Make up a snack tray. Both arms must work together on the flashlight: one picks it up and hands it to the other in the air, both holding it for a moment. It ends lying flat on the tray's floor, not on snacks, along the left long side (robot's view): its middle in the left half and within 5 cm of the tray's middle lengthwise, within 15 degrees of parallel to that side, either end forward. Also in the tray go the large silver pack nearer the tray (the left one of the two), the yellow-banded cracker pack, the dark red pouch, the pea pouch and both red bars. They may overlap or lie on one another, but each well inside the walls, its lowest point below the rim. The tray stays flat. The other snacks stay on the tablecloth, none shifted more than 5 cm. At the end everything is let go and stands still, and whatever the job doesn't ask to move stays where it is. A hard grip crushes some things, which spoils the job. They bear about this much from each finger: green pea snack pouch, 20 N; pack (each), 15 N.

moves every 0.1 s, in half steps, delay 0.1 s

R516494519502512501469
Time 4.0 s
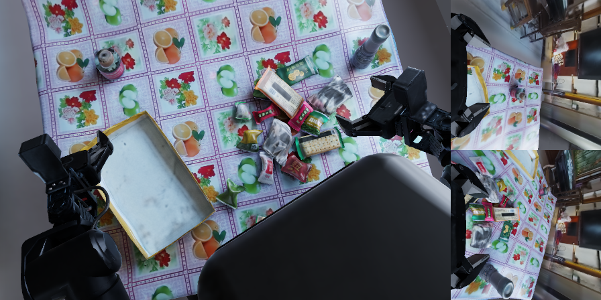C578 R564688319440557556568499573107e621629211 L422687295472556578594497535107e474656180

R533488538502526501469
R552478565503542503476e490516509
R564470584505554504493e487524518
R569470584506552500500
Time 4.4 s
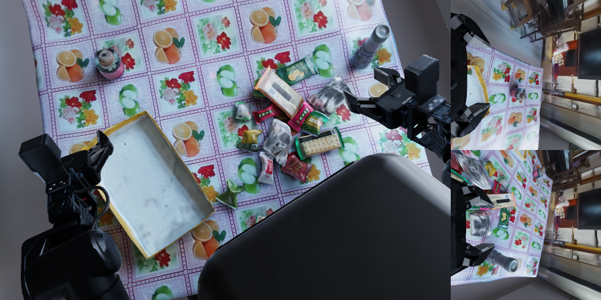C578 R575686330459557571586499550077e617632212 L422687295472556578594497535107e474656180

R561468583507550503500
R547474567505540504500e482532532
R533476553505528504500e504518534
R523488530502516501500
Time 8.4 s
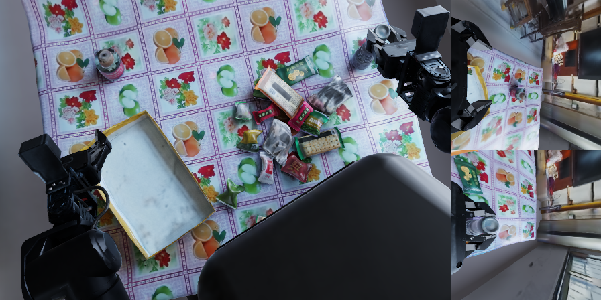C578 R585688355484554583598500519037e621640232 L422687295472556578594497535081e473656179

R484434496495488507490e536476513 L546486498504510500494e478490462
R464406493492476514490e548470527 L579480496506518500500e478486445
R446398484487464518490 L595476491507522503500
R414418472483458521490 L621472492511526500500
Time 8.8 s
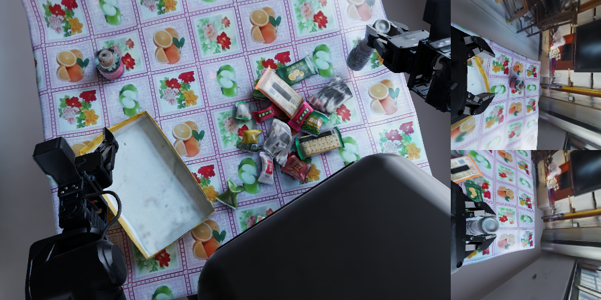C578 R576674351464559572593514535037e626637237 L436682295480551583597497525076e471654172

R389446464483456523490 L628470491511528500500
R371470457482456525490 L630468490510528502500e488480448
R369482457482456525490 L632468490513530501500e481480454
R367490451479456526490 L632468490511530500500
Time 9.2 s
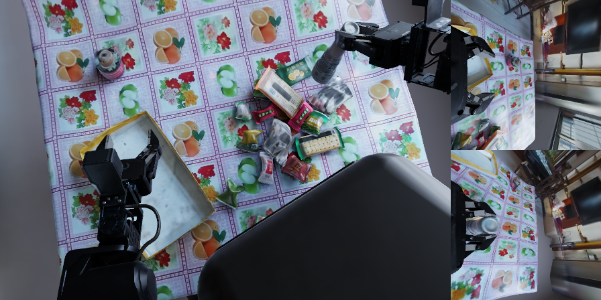C578 R552668341434559547574536557037e629636249 L461674294497543590600496505076e471651163

R364490453477456526490 L630468490511530500500
R364488453479456526490 L631464494513530501500
R363486454479456526490 L631470492510530502500
R377488458481462523490e443524577 L615486514511528500500
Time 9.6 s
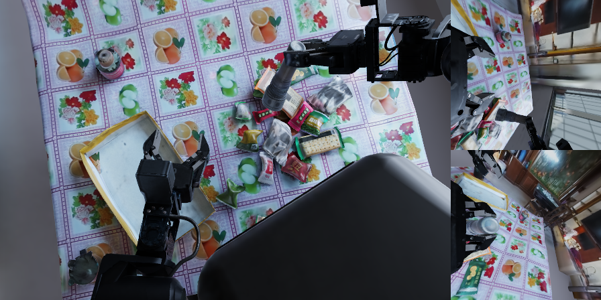C578 R525668330414550513545559567037e623639263 L486668293515536592599498485076e469650161

R389486464485466522490e440522567 L596500534513528501500
R413486476489474517490 L559514542510522502500
R434488481491482512490 L534518541506516500500
R460490491496488509490 L514514531504508501500
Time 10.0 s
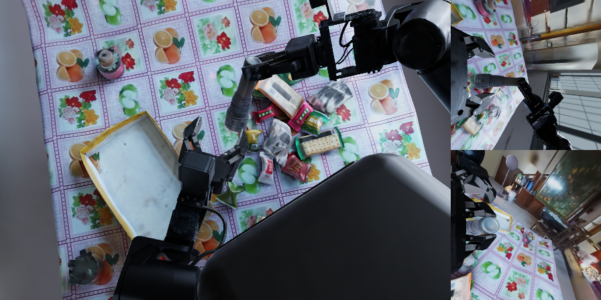C578 R508667323409540492525570568037e615642274 L500670300530530591595499469076e468652166

R476492495498492506490 L507506520
R489494500 L503502508
R495492502
R497494501
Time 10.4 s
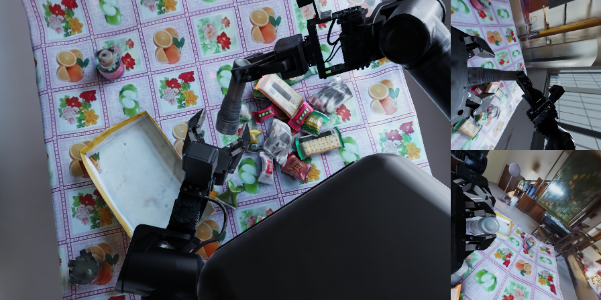C578 R505666323409539488521571568037e612642277 L501671302530530591595500468076e467653169

R498496499
R496496499
R498494499
R498494499
R497496501
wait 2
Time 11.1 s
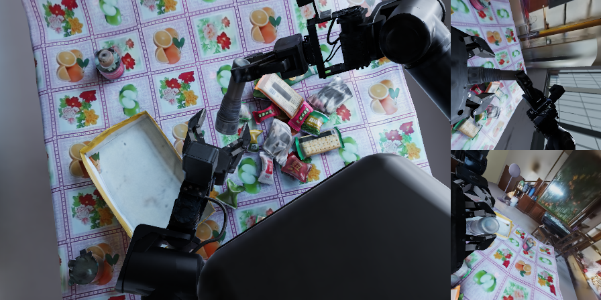C578 R505666322408538488521571568037e612642277 L501671302531529591595500468076e468653170

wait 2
L509506523
L515514544
L519516556
L518518558
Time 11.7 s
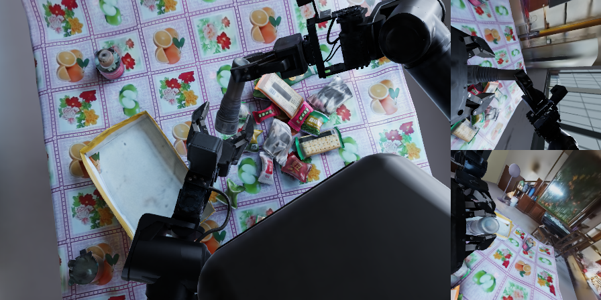C578 R505666322408538488521571568037e612642277 L504673309531530590595500468076e469655176

L513512544501500498500
L509508527e483502532
L504504512e478500517
L499502504
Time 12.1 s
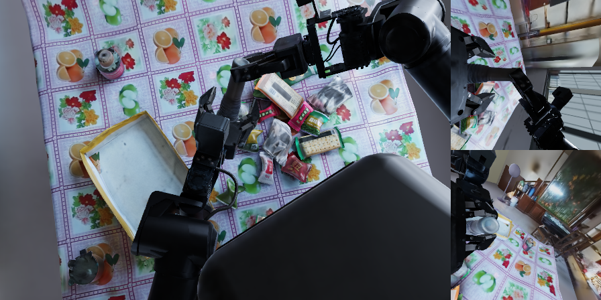C578 R505666322408538488521571568037e612642277 L506675315531529591595499468076e470656182

hold
hold
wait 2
L500500500500500500460
L500500500500500500460
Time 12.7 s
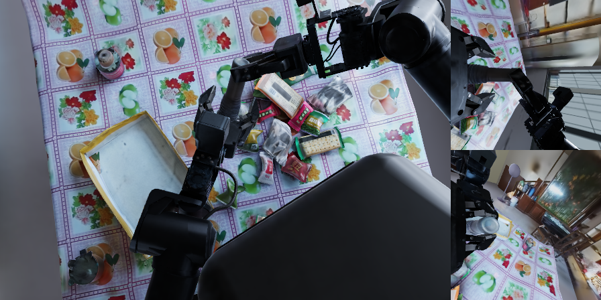C578 R505666322408538488521571568037e612642277 L506675315531529591595499468065e468656183

L500500500500500500460
L500500500500500500460
L504500500500500500460
L504500500500500500460
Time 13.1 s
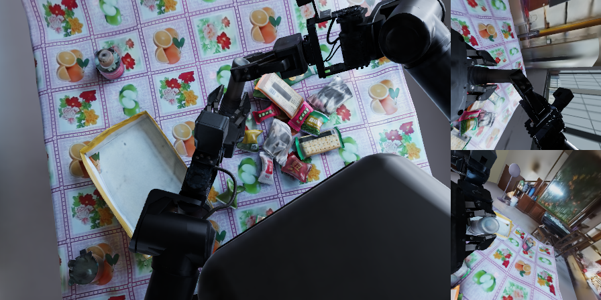C578 R505666323408538488521571568037e612642277 L505675316530529591595500469042e468656183

L504500500500500500460
L504500500
L504500500
L504500500
L504500500
L504500500
L504500500
L504500500
L504500500
R501500498500500500540 L504500500
R501500498500500500540 L504500500
R501502498500500500540
R502504501500500500529 L496498500
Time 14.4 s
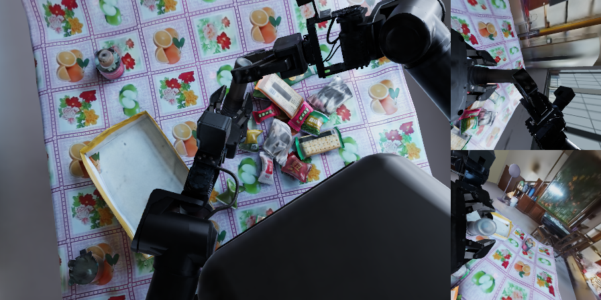C578 R505665322408538488520571568074e612642277 L506675315531529591595499468042e469656183

R502504501500500500516 L496498500
R502504501501502498508 L496498500
R502504501
hold
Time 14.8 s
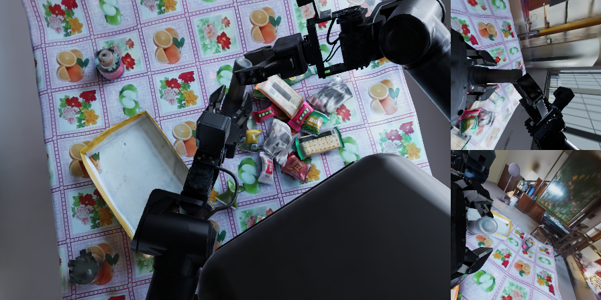C578 R505666323408538489521570568090e612642277 L506675315530529591595500468042e469656183

hold
hold
R516494502
R535486505
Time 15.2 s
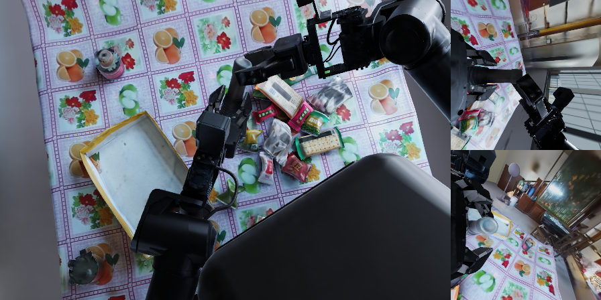C578 R505665322408538489520571568090e614642276 L506675315530529591595500468042e468656183

R559486501
R577486495 Le481498506
R572500485496508481500 L481498482498500499490e468492488
R560510478492516465500 L461492468498500499490
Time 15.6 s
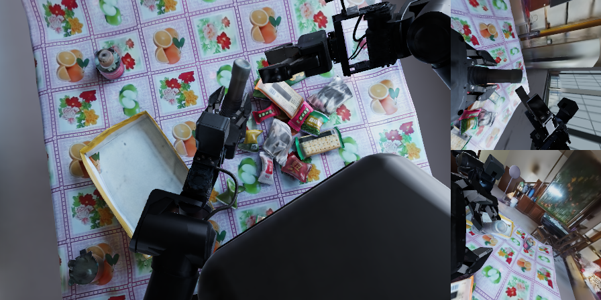C578 R518663321410542491526570566090e620639273 L505675314531529591595499468042e466655180

R542510473492518459500 L430492443492490499490
R533512476495520457500 L413492424485484499490
R528516472493522457500e541460516 L399494410476476495490
R528524466492522454500e555442523 L392500406470468495490
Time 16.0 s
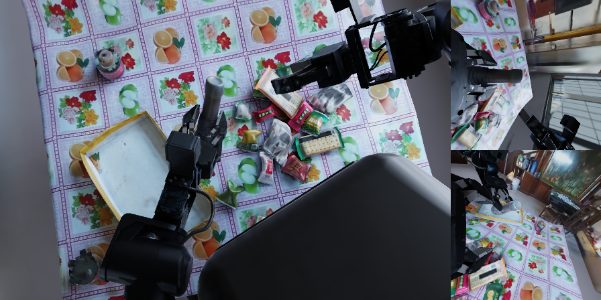C578 R525664317425566501555562556090e623637272 L488674300522539590598495479042e462652170

R533538453489518449500 L389510402464460495490
R527534450490516453500 L389520402457456494490
R525530452489516455500 L394538406453452493490
R523530451489518455500 L396552413453448493490
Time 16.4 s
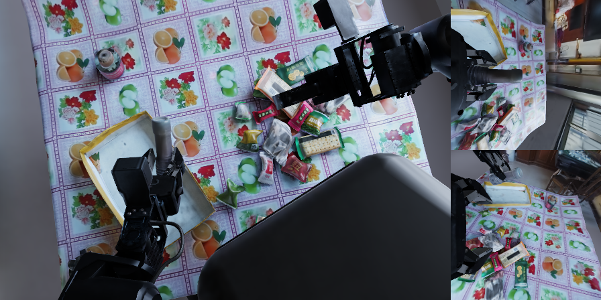C578 R532672309453588504581541541090e629630277 L466679280498565576599490512042e470650163

R520526454491518456500 L414580427453448493490
R518524453491518456500e487492536 L430600441455450494490
R516520459493516463500e490474554 L458606465464460493490e544516558
R517518466494512466500 L477602483471468493490e521510546
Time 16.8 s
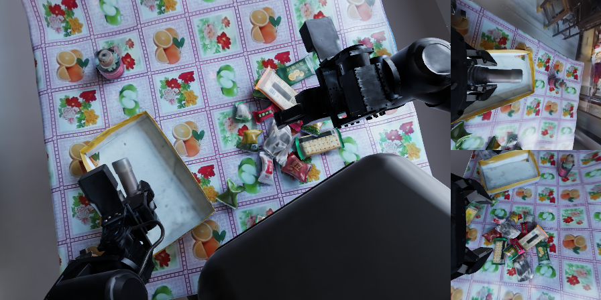C578 R536677300483599502595515526090e627627283 L451699267478585547588496548042e484654171

R515512478495508473500 L490584492481478495490
R511506487500506478500e484442575 L499562502489486496490
R508502497502504488500 L503538503492494499490
R504498501503500493500 L504520506e474502496
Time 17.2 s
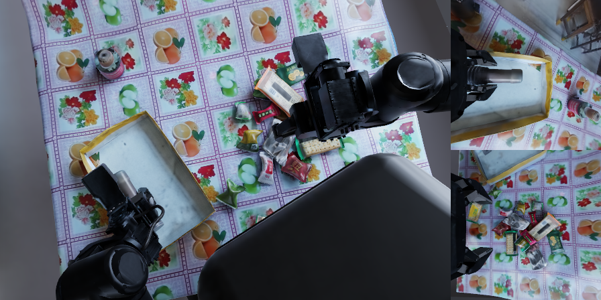C578 R539680295499600500598501520090e625619295 L449713265475591535581500558042e486655176

L502506507e472500489
L496504499
L500498504
L502498505
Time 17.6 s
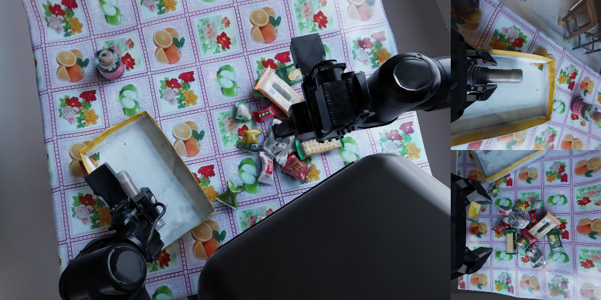C578 R539680296500600501598500520090e624617297 L449714265475591534581500558042e484655176

L502498505
hold
hold
hold
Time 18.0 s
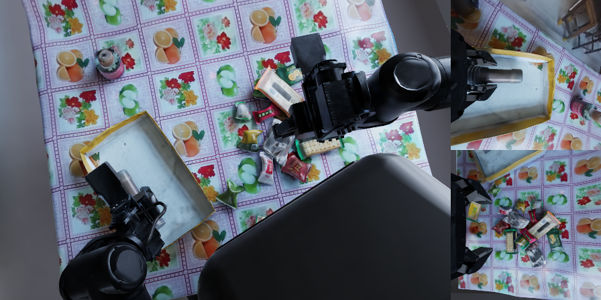C578 R539680296500600500598500520090e624617297 L449713266475591535582500558042e484655176

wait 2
L500506500
L500512500
L500516500
L500516500e468496483
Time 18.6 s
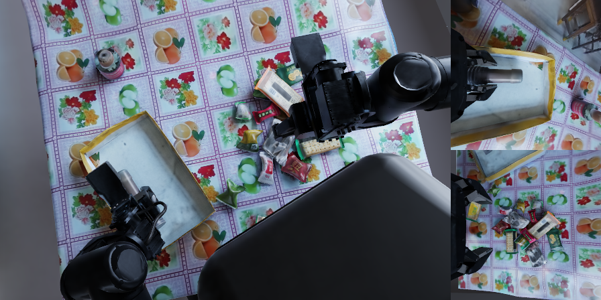C578 R539679296500600500598499520090e624617297 L449715266475590535582500558042e482655175

L501516498e460496481
L500500500500500500490
L500500500
hold
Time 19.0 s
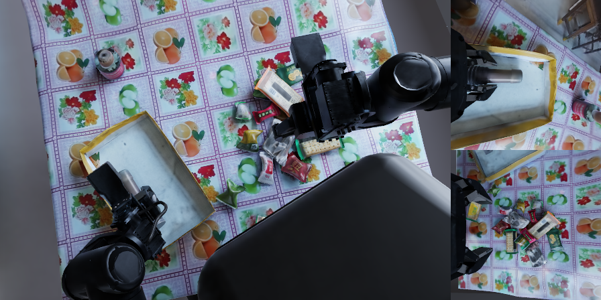C578 R539679296500600500598499520090e624617297 L449716266475590535581500558042e478655174

hold
hold
hold
R496512477500486500469 L500500500500500500514
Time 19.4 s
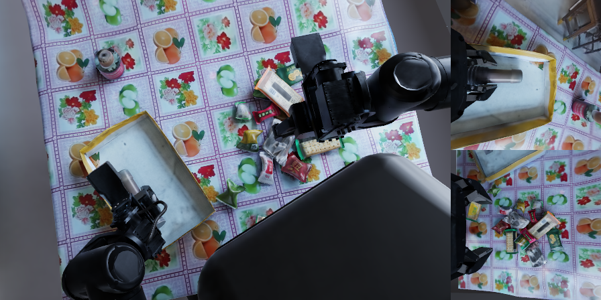C578 R539679296500600500598499520090e623618297 L449716266475590535581500558042e478655174

R492524454500472500469 L500500500500500500510
R485540422497452501477 L500486500500500500508e478496491
R481550403497440501494e460540504 L500472500e474496490
R478558383498432499500e443550504 L494444500
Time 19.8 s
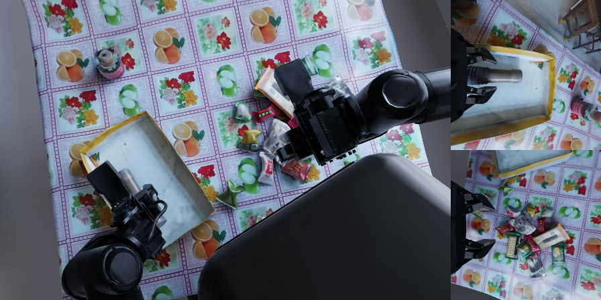C578 R537687282500600500587500549060e618623297 L449713267475590535581499559050e477655174

R476560377500426500500 L494422500
R473562374497424501500 L465404508509502504500
R474564377498424499500 L436398512514506508500e452498509
R481568405498432499500e408542501 L401418514520508514500e393480472
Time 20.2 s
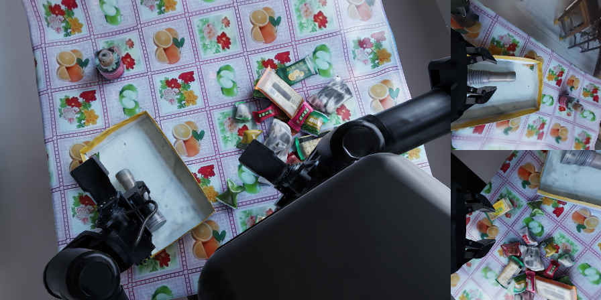C578 R533699257500600500550499586060e605634296 L445696268476589540583497556050e472654175

R484572434500438500500 L378442516523512517500
R489564472502454501500 L376456511523516519500
R493552485500466500500 L377458513523514517500e392438440
R496534499502480501500 L391468506518512515500
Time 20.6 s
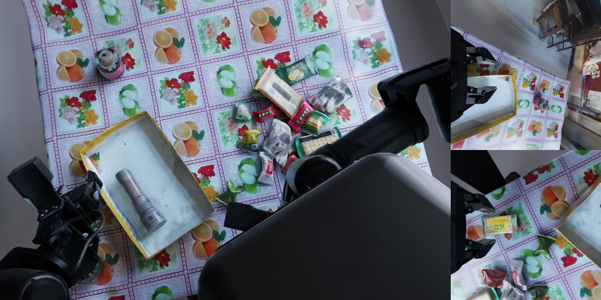C578 R531712248500600500517500598060e592639296 L421684273472576559589496546050e452647167

R498522499500490500500e475494514 L403476502514512514500
R497510501e480490518 L429484501511508511500
R497504507 L445490498508504507500
R497500503 L469496497
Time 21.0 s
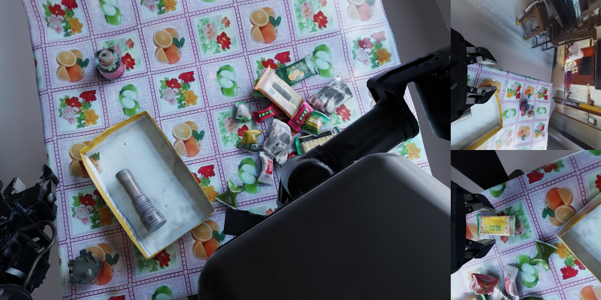C578 R531715248500600500513500599060e589638298 L405679275471567568592499540050e441638160

L481500495501502503500
L493502497
Re493496506 L498506495
Re493496506 L501504496
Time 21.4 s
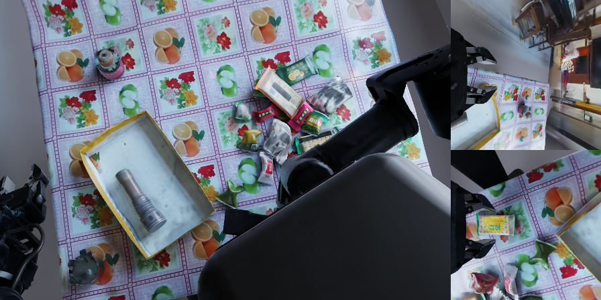C578 R531715248500600500513500599060e588638298 L402679275471566569592500539050e440637159

L501504496
L501504496
L501504498
hold
hold
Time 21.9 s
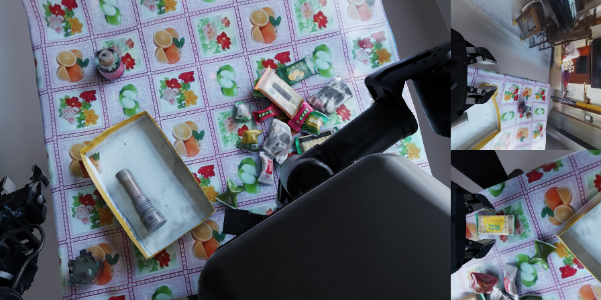C578 R531715248500600500513500599060e588638299 L403679274471566569592500539050e440637159

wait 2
R500506500
R501510498
R500512500
R501512498
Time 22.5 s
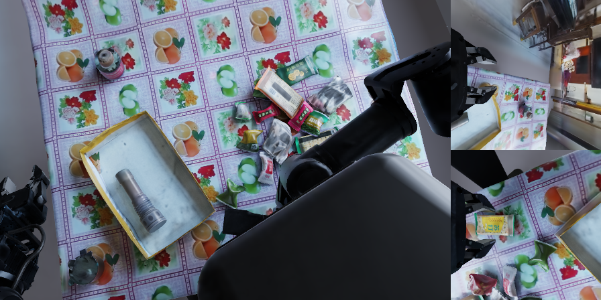C578 R530716248500600500513500599060e587638299 L403679274471566569592500539050e440637159

R503514499
R503514499
R503514497e492496505
R501512498e491496507
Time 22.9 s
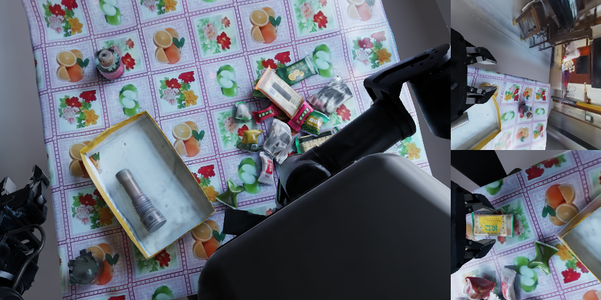C578 R531719247500600499513501599060e587638298 L403679274471566569592500539050e440637159

R500512504
R499512504502502501500
R502512501
R503514497
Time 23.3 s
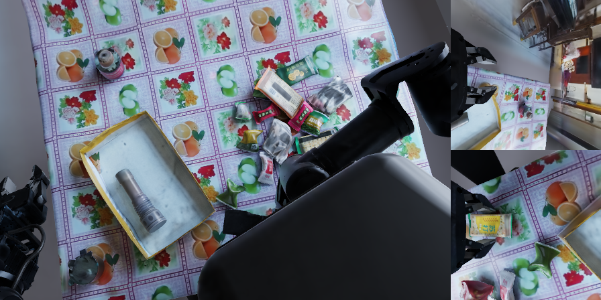C578 R531721248500600500514500599060e586638299 L403679274471566569592500539050e440637159

R503514497
R501514498
R501510498
R501504498
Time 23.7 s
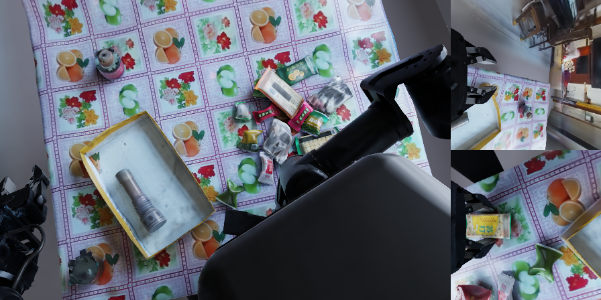C578 R531723248500600500514500599060e586639298 L403679274471566569592500539050e440637159

R500500500
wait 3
R500496500500500500495
R500492500500502500495
R500494500500502500495
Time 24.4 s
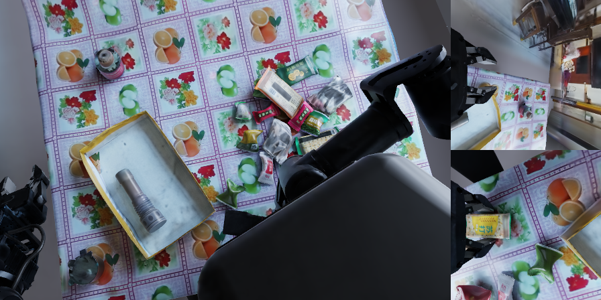C578 R530722248500600500514500599056e586639298 L403679274471566569592500539050e440637159

R500498500500500500495
R502500501500500500495
R502500501500500500495
R500500500500500500495
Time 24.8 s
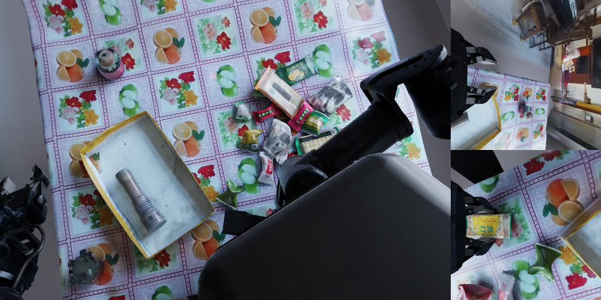C578 R530722248500600500515500599051e586639298 L403679274471566569592500539050e440637159

R500498500500500500495
R500498500500500500495
R500500500500500500495
R500500500500500500495
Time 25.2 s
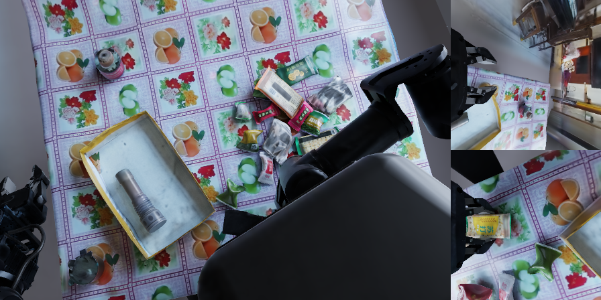C578 R530722248500600500515500599047e586638298 L403679274471566569592500539050e440637159

R500500500500500500495
R500500500500500500507
R500492500
R500486500
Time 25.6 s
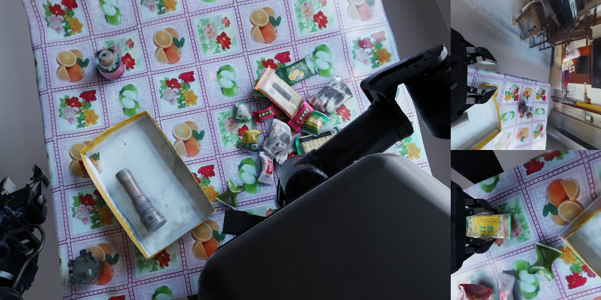C578 R531721248500600500515500599047e586638298 L403679274471566569592500539050e440637159

R495464502500504500500
R486444508502508501500
R450440524501520503500
R421442539499530502500
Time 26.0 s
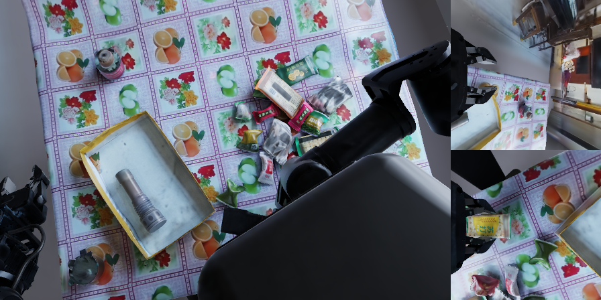C578 R528712249501600499522500598047e585637300 L403679274471566569592500539050e440637159

R391454555501544503500
R379466559503552503500e435488518
R375480559504558501500e429488514
R373486563504558501500
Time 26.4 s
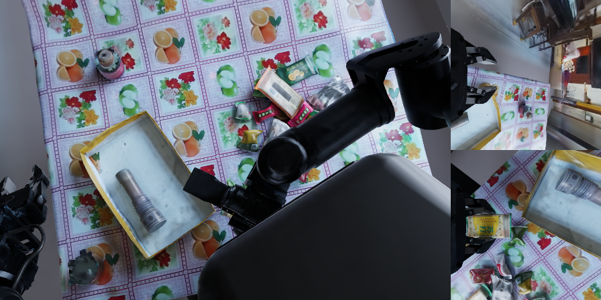C578 R506705259501600500555500583047e575636301 L403679274471566569592500539050e440637159

R375494559502558501500
R375500558501558503500
R377510554499554502500e413490486
R380520551500550500500e404482483
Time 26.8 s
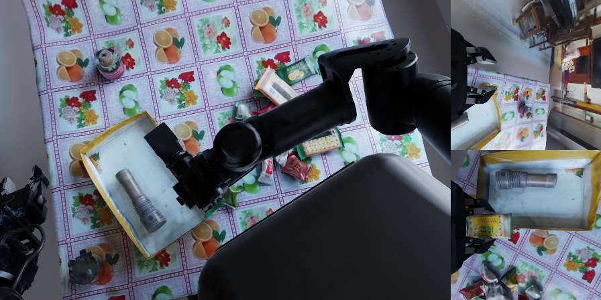C578 R482706270500600498584501554047e561636298 L403679274471566569592500539050e440637159

R400532550504538500500
R421544534502526501500
R459550517500514500500
R485548507
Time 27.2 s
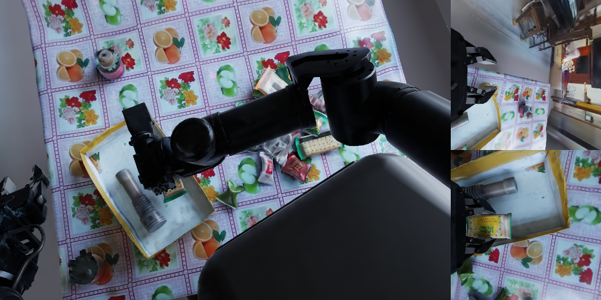C578 R466714278500600500594501535047e548635294 L403679274471566569592500539050e440637159

R500538500e482494495
R503528499e485492499
R498512506
R499506504
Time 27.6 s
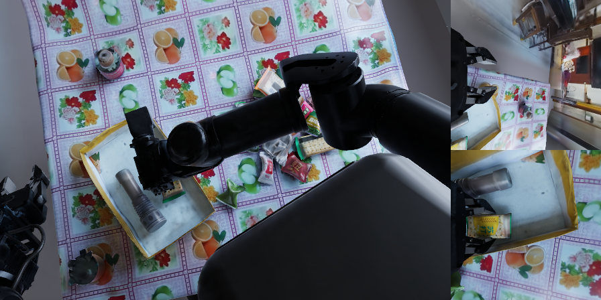C578 R466720278500600500594500535047e545634292 L403679274471566569592500539050e440637159

hold
hold
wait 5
R497500501500500500514
R497500501500500500510
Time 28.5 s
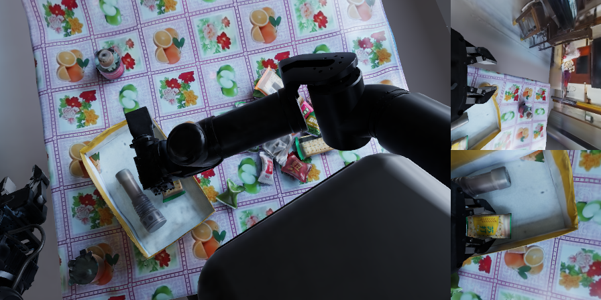C578 R466721278500600500594500535050e544634292 L403679274471566569592500539050e440637159

R500498500500500500506
hold
hold
hold
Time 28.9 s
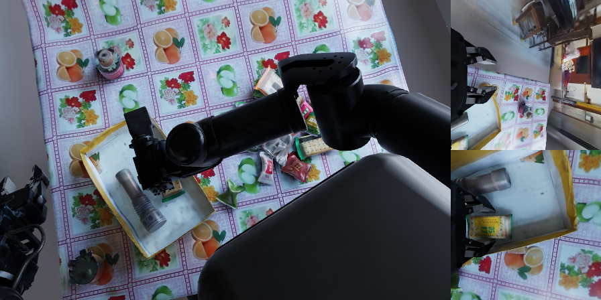C578 R466720278500600500594500535056e544634292 L403679274471566569592500539050e440637159

R502486501
R500472500
R512446502500498500500
R526430504500496500500
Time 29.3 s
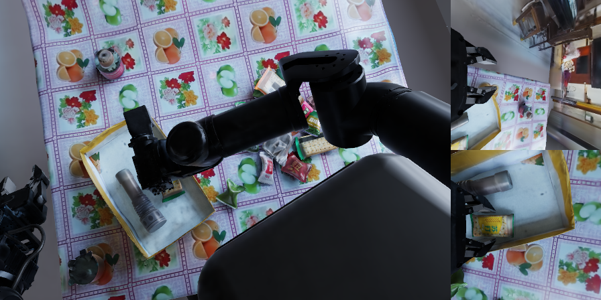C578 R467715278501600500593499536056e548633296 L403679274471566569592500539050e440637159

R568440507499488502500
R607456506499482502500e602480564
R631474509500480500500e615474563
R633482510502476501500
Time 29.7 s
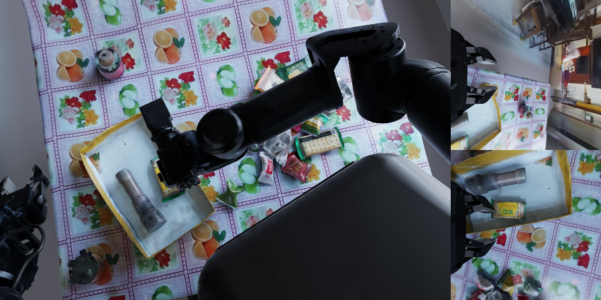C578 R485705278500600500589500546056e564630305 L403679274471566569592500539050e440637159

R633490510502474501500
R636496509500472500500
R634500508501474498500
R636504509501474498500
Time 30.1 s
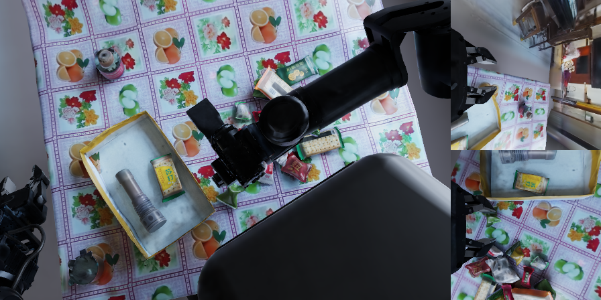C578 R512704280500600500578500562056e586623311 L403679274471566569592500539050e440637159

R635510506500474500500
R636514509501478498500
R622520506499482497500
R606526504499486497500
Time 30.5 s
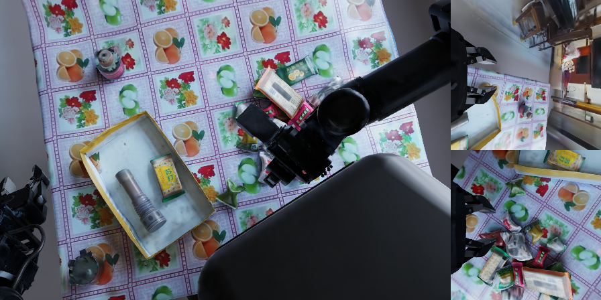C578 R537707281499600500566501575056e605616311 L403679274471566569592500539050e440637159

R575532501501492498500
R550534498499494497500
R526526495
R513520501
